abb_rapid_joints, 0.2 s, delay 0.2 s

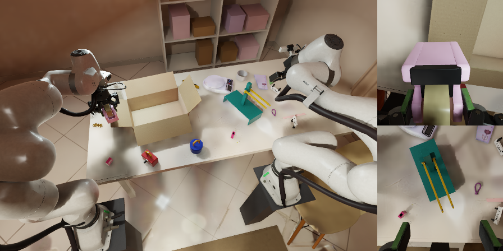R joints -2 -62 -8 -160 -3 125 -6, 346 -529 392, 45 1 -89, 3 -100 0, 85. L joints 3 -14 -20 -134 -7 119 -27, 438 328 280, -3 -1 -100, 26 -96 0, 58. Camera -306 84 1084, 57 -13 -81, -23 -97 0
T_ROB_R: MoveAbsJ [-2.1,-61.9,-7.6,-160.4,-2.8,125.1,-5.7], vmax, fine, tool0;
T_ROB_R: g_MoveTo 85.2;
T_ROB_L: MoveAbsJ [2.6,-13.9,-20.2,-133.5,-6.6,118.8,-26.9], vmax, fine, tool0;
T_ROB_L: g_MoveTo 58.4;

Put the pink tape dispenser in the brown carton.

T_ROB_L: MoveAbsJ [1.2,-4.8,-25.0,-123.8,-2.3,119.0,-38.0], vmax, fine, tool0;
T_ROB_L: g_MoveTo 18.5;
